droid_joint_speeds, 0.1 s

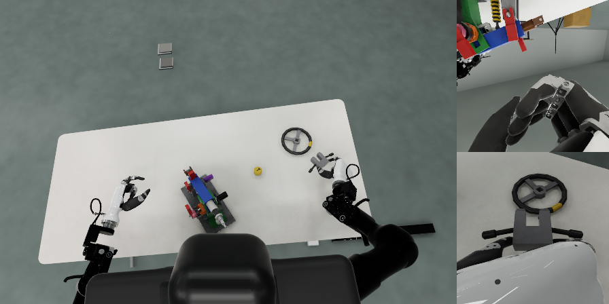R joints 34 -49 15 79 -45 -38 -22, 464 -419 73, 68 43 -60, 54 -84 1, 46, tips -36 110 224, -29 173 204, -40 120 159, -60 125 150, -80 130 142. L joints 20 34 -85 -109 75 2 -1, 380 247 209, 47 -88 -1, 88 47 4, 39, tips 36 117 224, 31 173 207, 41 123 159, 61 128 151, 82 135 145. Camera 22 -29 1224, 41 -1 -91, -6 -100 -2

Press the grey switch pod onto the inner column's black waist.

[0.30, 0.09, -0.14, 0.11, -0.32, 0.07, 0.15, 1.00, 0.000, 0.000, 0.000, 0.000, 0.000, 0.000, 0.000, 0.000, 0.000, 0.000, 0.000, 0.000, 0.000, 0.000, 0.000, 0.00, 0.00, 0.00, 0.00, 0.00, 0.00, 0.00, 0.53, 0.000, 0.000, 0.000, 0.000, 0.000, 0.000, 0.000, 0.000, 0.000, 0.000, 0.000, 0.000, 0.000, 0.000, 0.000]
